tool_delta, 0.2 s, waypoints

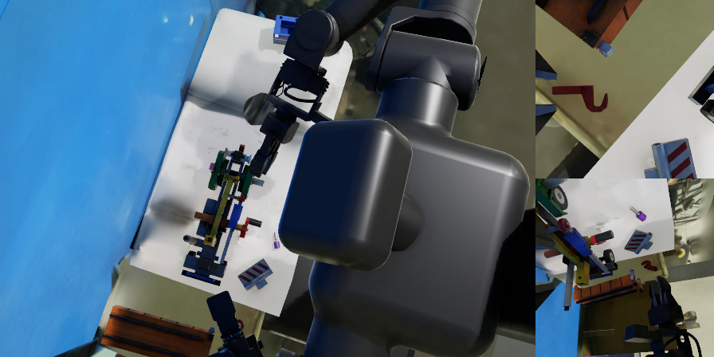R -16 990 216, -43 44 -79, -31 -89 -33, 31. L -60 1095 -167, -6 100 -4, 92 7 38, 24. Camera 1150, 0 98 19, 100 0 0

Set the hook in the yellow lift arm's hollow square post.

R500500500500500500501 L501497500500500500499
